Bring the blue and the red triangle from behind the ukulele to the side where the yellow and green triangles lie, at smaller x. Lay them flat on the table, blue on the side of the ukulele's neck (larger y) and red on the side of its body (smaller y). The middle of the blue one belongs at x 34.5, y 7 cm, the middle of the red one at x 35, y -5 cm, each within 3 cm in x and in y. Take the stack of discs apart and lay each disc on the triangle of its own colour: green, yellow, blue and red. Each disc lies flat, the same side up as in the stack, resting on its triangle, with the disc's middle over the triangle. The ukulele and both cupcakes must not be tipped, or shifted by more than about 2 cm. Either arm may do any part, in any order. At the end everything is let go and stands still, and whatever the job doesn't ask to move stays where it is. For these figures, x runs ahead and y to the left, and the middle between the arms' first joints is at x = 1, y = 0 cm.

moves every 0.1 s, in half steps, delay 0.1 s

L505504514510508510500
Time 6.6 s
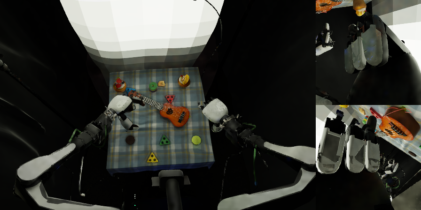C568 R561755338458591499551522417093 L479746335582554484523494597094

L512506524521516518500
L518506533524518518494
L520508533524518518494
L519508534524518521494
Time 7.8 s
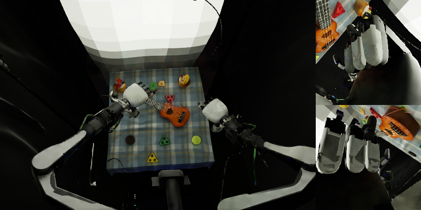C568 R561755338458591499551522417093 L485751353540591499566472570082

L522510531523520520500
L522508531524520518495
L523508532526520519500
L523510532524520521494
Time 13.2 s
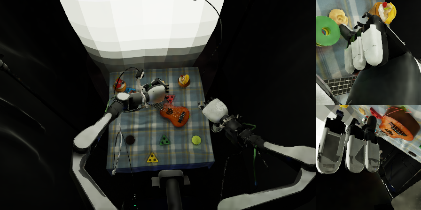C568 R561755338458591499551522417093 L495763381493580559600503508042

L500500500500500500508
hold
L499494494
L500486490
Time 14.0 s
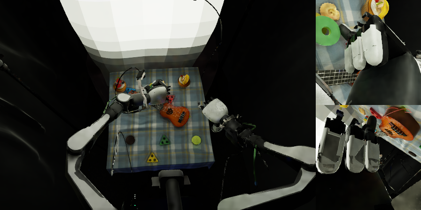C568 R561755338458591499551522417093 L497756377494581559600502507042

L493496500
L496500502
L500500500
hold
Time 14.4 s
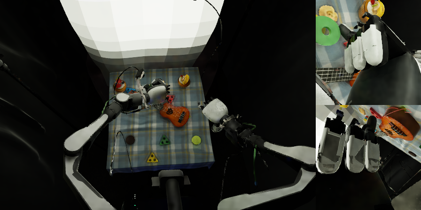C568 R561755338458591499551522417093 L496755377494581559600502507042

L506490472502502501500
L514482445502506501500
L517478430500508500500
L517484428500512500500
L512490427500516500500
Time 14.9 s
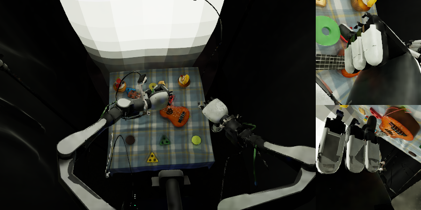C568 R561755338458591499551522417093 L500752366497580559600502502042

L512494431500518500500
L511500428499516502500
L514500425499514502500
L517500420500514500500
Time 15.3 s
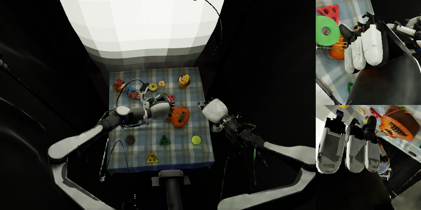C568 R561755338458591499551522417093 L504752353504580559600502491042

L510500447500508500500
L508504449499508502500
L510502440499510502500
L515502426499512502500
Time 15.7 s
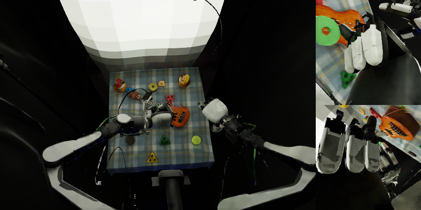C568 R561755338458591499551522417093 L506752342507580560599503484042

L512500447498508499500
L512506447498510499500
L510510443500512500500
L511514436499514502500
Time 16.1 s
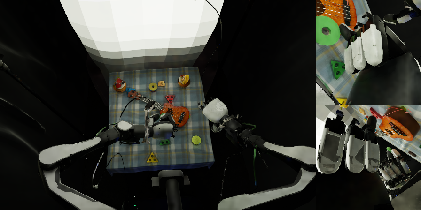C568 R561755338458591499551522417093 L509752331512580559597503477042

L510510453497510500500
L509512464497506500500
L506516472
L503520472499502502500
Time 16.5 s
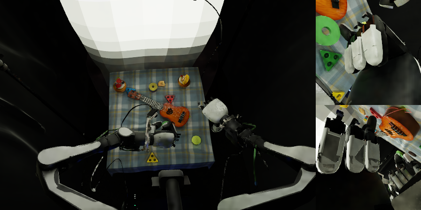C568 R561755338458591499551522417093 L511754324516580558596502471042

L504518475
L504514478500502500500
L504512481
L503514482499502502500
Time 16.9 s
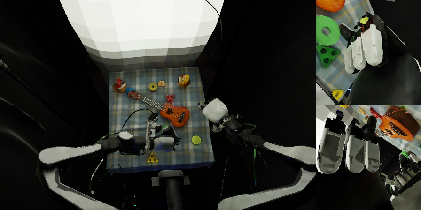C568 R561755338458591499551522417093 L512757320516580558595502470042

L505512484
L505510484499502502500
L505508486
L502506494
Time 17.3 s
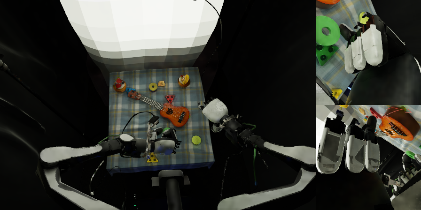C568 R561755338458591499551522417093 L513758318516580557595503469042

L500504497
hold
hold
hold
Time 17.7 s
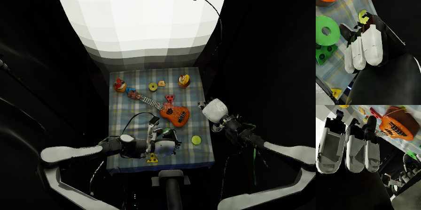C568 R561755338458591499551522417093 L513759317516580557595503469042

L493510482
L488518469
L490518467
L489520474
L490520480
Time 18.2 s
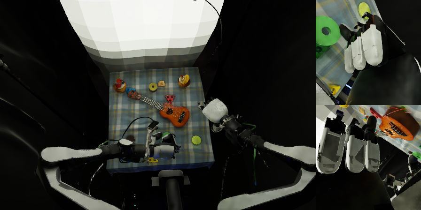C568 R561755338458591499551522417093 L512761313517580558595503469042

L490520480
L495516484
L498514489
L502516494
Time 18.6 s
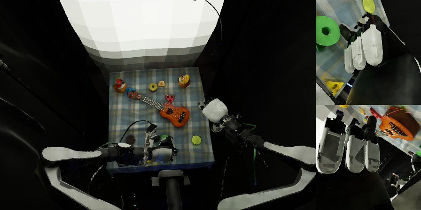C568 R561755338458591499551522417093 L510765310515580558595504470042

L502514497
L501512498
L500510500
L500506500498500499515
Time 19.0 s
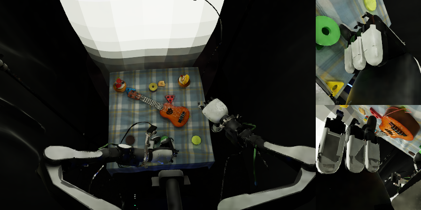C568 R561755338458591499551522417093 L510767310516580558595503469042

L500502500500500500515
L500500500500500500509
L500502500500500500507
L500500500500500500506
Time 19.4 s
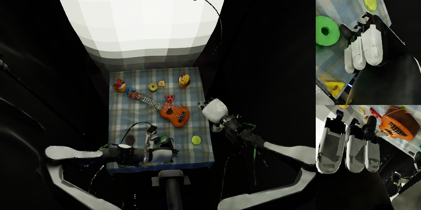C568 R561755338458591499551522417093 L510767310516580557595503469047

L500502500500500500505
L500500500500500500505
L500498500500500500507
L500494500500500500507
L499496502500500500506
L500496500500500500505
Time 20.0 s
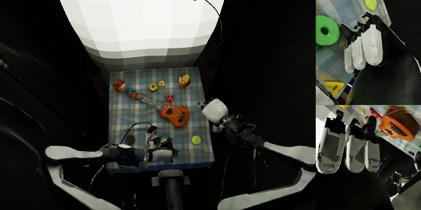C568 R561755338458591499551522417093 L510767310516581557595503469050

L500498500500500500505
L500498500501500498505
hold
hold
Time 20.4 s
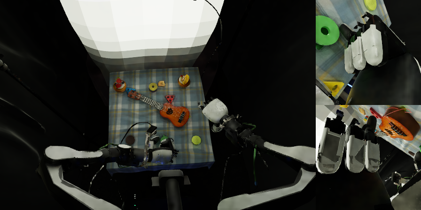C568 R561755338458591499551522417093 L510767310516580557595503469050

hold
hold
L500488500500500500506
L500478500500500500506
L500460503502500501506
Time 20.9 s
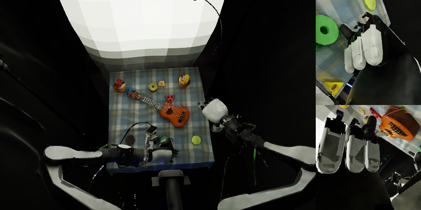C568 R561755338458591499551522417093 L510766309516581557595502469051

L499448504502500501505
L492454534503500500506
L485466564503498500505
L482476574504496501505
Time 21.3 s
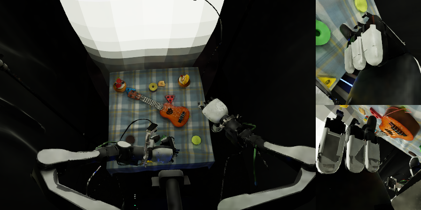C568 R561755338458591499551522417093 L510759311517582555595502467052

L481482578506494499505
L483488580504494498505
L484492581503494500505
L486494579503494500505
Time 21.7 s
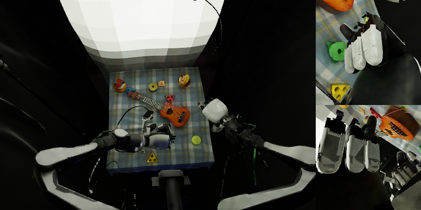C568 R561755338458591499551522417093 L506756325515581556596503471053

L487494580503494500505
L487496578503496500505
L487496578503496500505
L487498580503496500505
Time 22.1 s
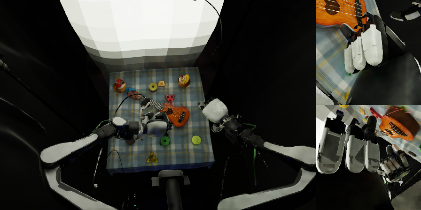C568 R561755338458591499551522417093 L503756339513581557597503475053

L488498579503496500505
L488498579503496500505
L488498579501496498505
L488498576501494498500
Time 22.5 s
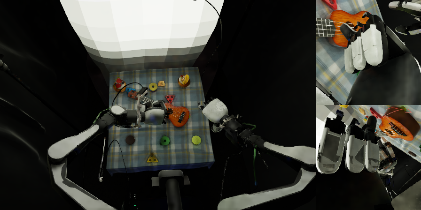C568 R561755338458591499551522417093 L500756353511581558597503477054

L490502577
L490506573502496501500
L492508567
L498506546
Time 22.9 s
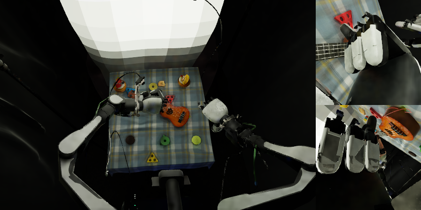C568 R561755338458591499551522417093 L496757366509581558598503480054

L501510536
L500512530500498500500
L498514529
L500512523
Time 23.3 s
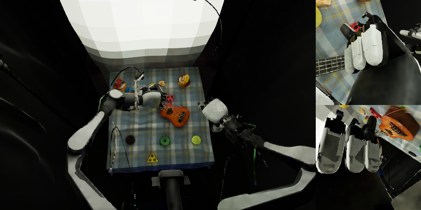C568 R561755338458591499551522417093 L495759374508580559598503481054

L501510518
L501510516
L500510513
L499508514
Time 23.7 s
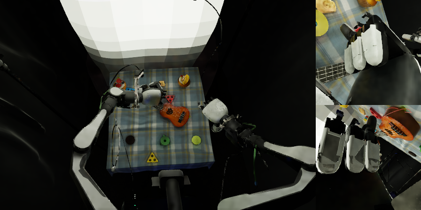C568 R561755338458591499551522417093 L495760377509580559598503482054

L499508514
L501506508
L500504503
hold
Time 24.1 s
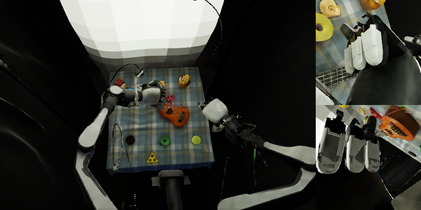C568 R561755338458591499551522417093 L495761379508580559598503482054

hold
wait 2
L500510510
L500518517
L501520516500498500496
